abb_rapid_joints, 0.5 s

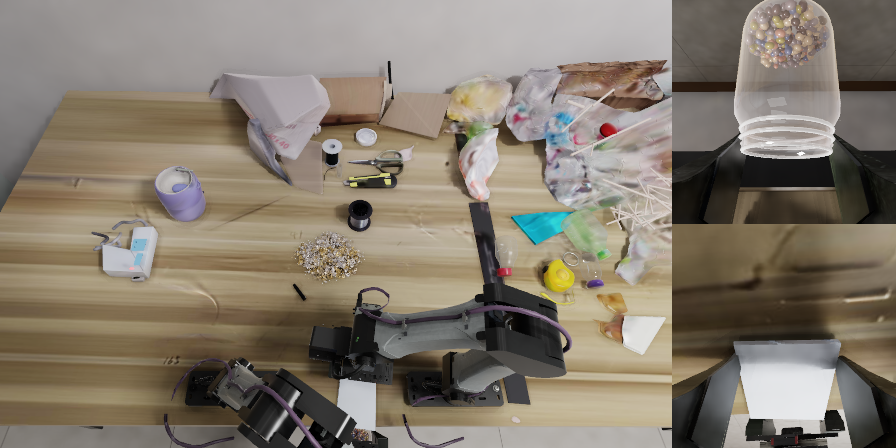R joints 81 83 40 -47 11 87, 29 -31 17, 18 -3 -98, -11 -99 1, 76. L joints -124 122 61 -41 -16 54, -86 -27 -55, 34 1 -94, 0 100 1, 66. Camera -165 36 926, 54 -2 -84, 0 -100 2
T_ROB_R: MoveAbsJ [80.9,82.9,40.1,-47.2,10.6,87.5], vmax, fine, tool0;
T_ROB_R: g_MoveTo 76.4;
T_ROB_L: MoveAbsJ [-124.0,121.8,61.4,-41.4,-16.1,54.5], vmax, fine, tool0;
T_ROB_L: g_MoveTo 65.7;

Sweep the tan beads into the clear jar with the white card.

T_ROB_R: MoveAbsJ [79.1,81.1,43.0,-51.5,10.7,85.5], vmax, fine, tool0;
T_ROB_R: g_MoveTo 60.4;
T_ROB_L: MoveAbsJ [-128.7,123.6,67.8,-47.1,-15.0,49.6], vmax, fine, tool0;
T_ROB_L: g_MoveTo 50.0;
